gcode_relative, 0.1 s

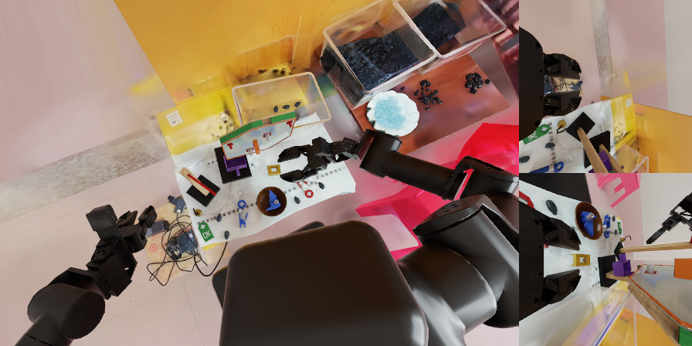R 352 -165 35, 28 80 -53, 94 -33 1, 48. L 399 307 131, 63 -13 -77, -21 -98 0, 27. Camera 158 26 900, 24 -13 -96, -45 -89 1

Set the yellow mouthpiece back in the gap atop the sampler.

T1 G91 G1 X1.2 Y2.1 Z-2.5 A0.0 B0.0 C0.0 S49.1
T2 G91 G1 X0.0 Y0.0 Z0.0 A0.0 B0.0 C0.0 S28.4
